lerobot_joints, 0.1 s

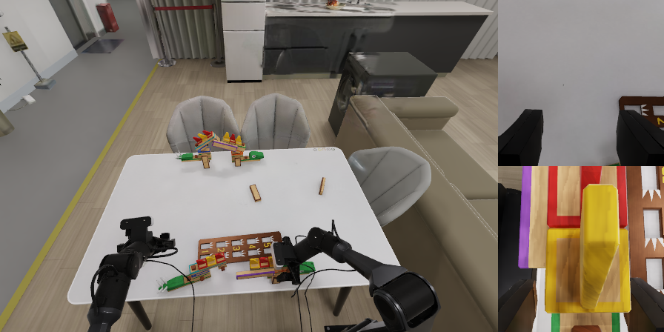R joints 21 88 -44 41 47 -100, 215 -96 87, -3 50 -87, 100 6 0, 60. L joints 3 55 -47 0 45 -2, 269 301 236, 66 3 -75, 5 -100 0, 52. Camera -68 23 907, 69 -3 -72, -5 -100 0
{"right_j1.pos": 21.0, "right_j2.pos": 88.3, "right_j3.pos": -43.6, "right_j4.pos": 40.7, "right_j5.pos": 47.2, "right_j6.pos": -99.9, "right_grip.pos": 75, "left_j1.pos": 2.6, "left_j2.pos": 55.3, "left_j3.pos": -47.3, "left_j4.pos": 0.2, "left_j5.pos": 44.9, "left_j6.pos": -1.7, "left_grip.pos": 64}

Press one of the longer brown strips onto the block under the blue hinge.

{"right_j1.pos": 18.7, "right_j2.pos": 85.6, "right_j3.pos": -45.2, "right_j4.pos": 38.1, "right_j5.pos": 51.2, "right_j6.pos": -98.3, "right_grip.pos": 76, "left_j1.pos": 3.8, "left_j2.pos": 57.0, "left_j3.pos": -48.1, "left_j4.pos": -4.1, "left_j5.pos": 47.9, "left_j6.pos": -8.1, "left_grip.pos": 75}
